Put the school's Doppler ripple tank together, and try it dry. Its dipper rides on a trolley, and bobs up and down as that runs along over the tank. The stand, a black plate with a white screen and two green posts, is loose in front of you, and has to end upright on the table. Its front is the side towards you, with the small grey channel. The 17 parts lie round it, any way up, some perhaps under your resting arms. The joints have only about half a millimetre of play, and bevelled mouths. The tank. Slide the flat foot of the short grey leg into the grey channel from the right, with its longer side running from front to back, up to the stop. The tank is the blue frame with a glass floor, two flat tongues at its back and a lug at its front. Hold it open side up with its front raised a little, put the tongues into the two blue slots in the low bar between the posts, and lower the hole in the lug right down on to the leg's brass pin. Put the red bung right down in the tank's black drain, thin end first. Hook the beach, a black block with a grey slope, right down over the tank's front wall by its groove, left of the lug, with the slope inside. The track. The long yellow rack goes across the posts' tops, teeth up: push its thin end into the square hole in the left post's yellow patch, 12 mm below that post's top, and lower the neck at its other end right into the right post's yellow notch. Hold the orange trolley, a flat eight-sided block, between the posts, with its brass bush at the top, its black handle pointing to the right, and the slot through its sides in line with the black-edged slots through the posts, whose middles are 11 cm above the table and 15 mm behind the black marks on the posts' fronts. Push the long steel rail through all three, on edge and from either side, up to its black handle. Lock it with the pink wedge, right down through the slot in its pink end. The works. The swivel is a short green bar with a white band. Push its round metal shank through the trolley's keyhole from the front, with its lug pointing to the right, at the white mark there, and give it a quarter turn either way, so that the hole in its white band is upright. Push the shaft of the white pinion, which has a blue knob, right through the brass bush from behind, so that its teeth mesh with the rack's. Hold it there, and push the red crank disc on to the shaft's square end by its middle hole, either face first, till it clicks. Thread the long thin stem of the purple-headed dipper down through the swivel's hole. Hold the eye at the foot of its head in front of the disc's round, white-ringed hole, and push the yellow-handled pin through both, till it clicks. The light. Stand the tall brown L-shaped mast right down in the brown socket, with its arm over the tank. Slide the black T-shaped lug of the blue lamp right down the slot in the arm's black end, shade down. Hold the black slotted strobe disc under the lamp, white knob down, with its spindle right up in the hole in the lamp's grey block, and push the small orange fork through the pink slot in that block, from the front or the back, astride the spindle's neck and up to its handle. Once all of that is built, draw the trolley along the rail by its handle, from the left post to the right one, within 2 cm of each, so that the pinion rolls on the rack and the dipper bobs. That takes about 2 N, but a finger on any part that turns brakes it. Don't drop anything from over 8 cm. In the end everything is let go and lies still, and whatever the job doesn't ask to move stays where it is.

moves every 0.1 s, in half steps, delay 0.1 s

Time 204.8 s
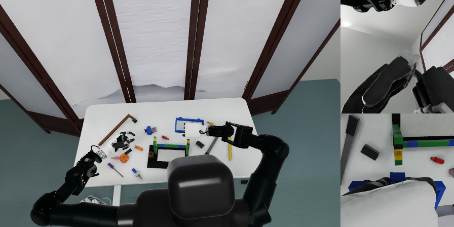C555 R526758387497597526400495507026e600680329 L453731370589459518496533594026e388702280

R484480461498498507490
R484480461499498506490
R478478448499498506490
R472474437499496508490
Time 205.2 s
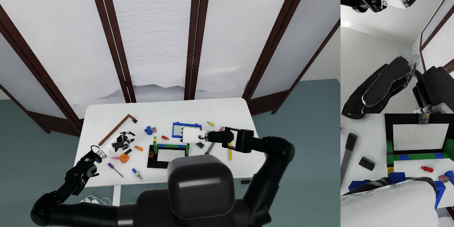C555 R522755376492597523401491506026e603677327 L453731370589459518496533594026e388702280

R482480463499498506490
R482482463499498506490
R475478448499498508490
R473476435498496507490
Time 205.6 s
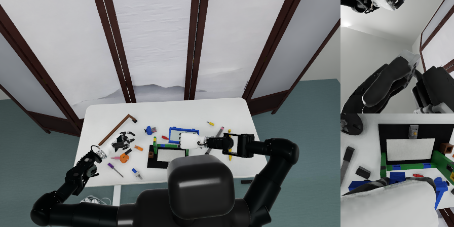C555 R518751366488597522401486504026e605675324 L453731370589459518496533594026e388702280

R483482460
R481484461499496506490e512508493
R475484448499496508490e513510494
R478492438495496507490
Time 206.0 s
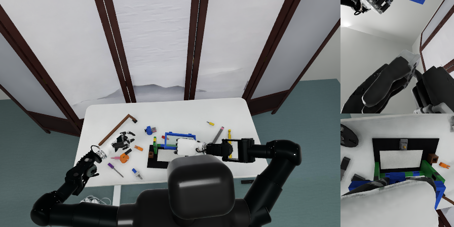C555 R513748355483596521402483502026e607675323 L453731370589459518496533594026e388702280

R474506446494494502490
R471520452494494499490
R471546462493496495490
R473562473492498491490
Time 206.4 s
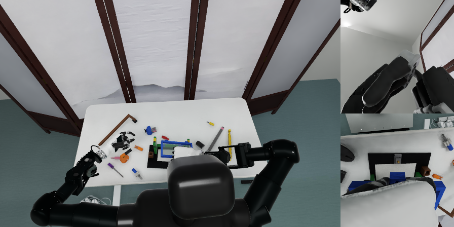C555 R508750345482597517402482500026e605677325 L453731370589459518496533594026e388702280

R479564481492500491490
R479564484495500491490
R480570488497500490490
R479570486495500491490e460554527
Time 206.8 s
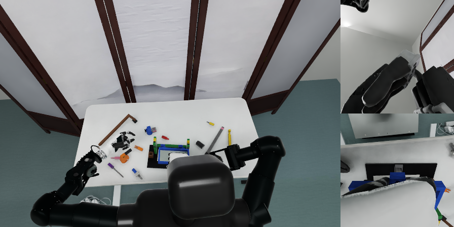C555 R504763343489598514401489501026e596683332 L453731370589459518496533594026e388702280

R483548488498500494490e475542517
R485542491497502497490
R487540497499502496490
R489540496499502496490
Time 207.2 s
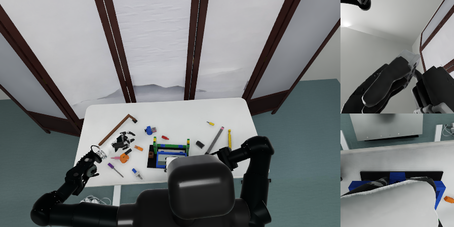C555 R501773342494599513400493503026e590691336 L453731370589459518496533594026e388702280

R489530496500502497490
R492526496
R493518498500502497490
R495512504
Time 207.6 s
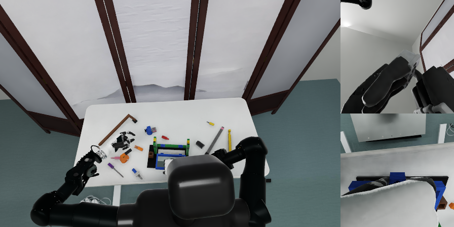C555 R500779341497599513400496504026e587695337 L453731370589459518496533594026e388702280

R496506508
R498506510
R498506510
R498508510
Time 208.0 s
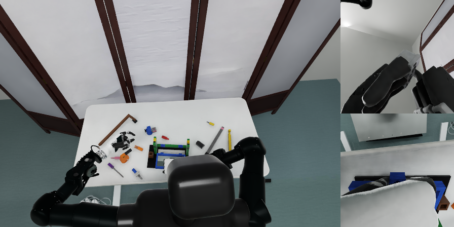C555 R499781343497599513400497505026e586696337 L453731370589459518496533594026e388702280

R499506508
R500504503
hold
hold
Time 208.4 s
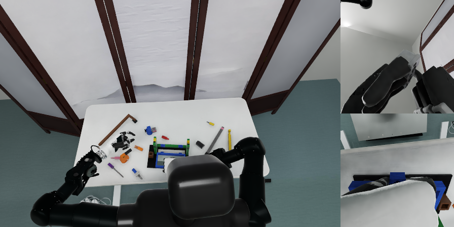C555 R499782344497599513400497505026e585696337 L453731370589459518496533594026e388702280

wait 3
R500500503500502497490
R501500507
R498498520
R499500524
R502500524
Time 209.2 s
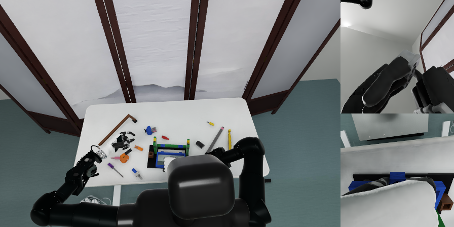C555 R500783346499599513400498506026e585696337 L453731370589459518496533594026e388702280

R500498513
R500498513
R501500514
R501500517
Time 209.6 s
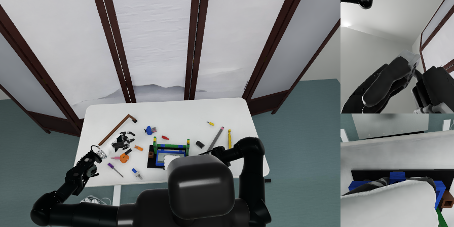C555 R500783349499599513400498505026e585696337 L453731370589459518496533594026e388702280

R500500516
R501500514
R500498510
R499498506
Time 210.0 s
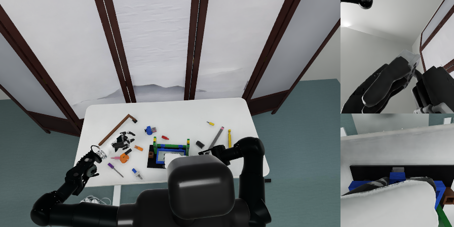C555 R500783352499599513400498506026e585696337 L453731370589459518496533594026e388702280

R498498504
hold
hold
hold
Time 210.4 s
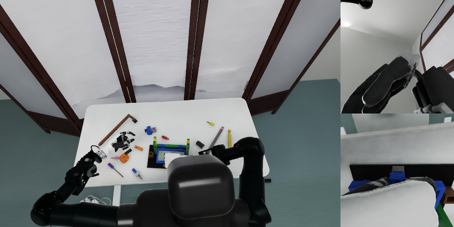C555 R500783352499599513400498506026e585696337 L453731370589459518496533594026e388702280

R500498503
R499498506
R501498507
R501500507
R502500509
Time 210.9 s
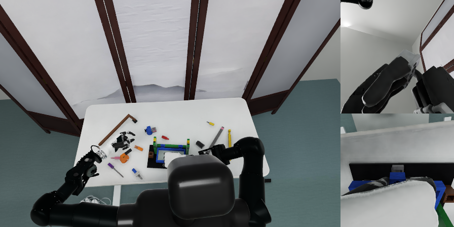C555 R500783353499599513400498506026e585696338 L453731370589459518496533594026e388702280

R500500510
R500500510
R499500508
R499500506
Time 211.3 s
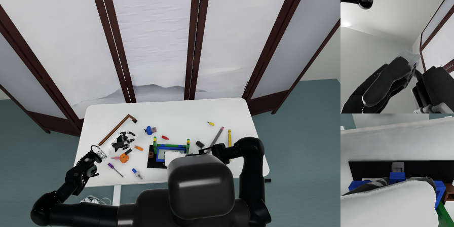C555 R500783355499599513400498506026e585696338 L453731370589459518496533594026e388702280

hold
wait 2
R500500503
R501500504
R501500504499500498490
